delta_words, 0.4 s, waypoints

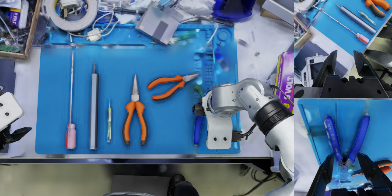R 162 832 131, -1 100 0, -100 -1 1, 52. L -240 754 96, 43 85 30, 57 0 -82, 39. Camera 847, 2 98 19, 100 -2 0

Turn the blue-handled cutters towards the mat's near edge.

R right 2 down 3 near 2 cw 1 close 40 L right 0 tipaway 0 open 1
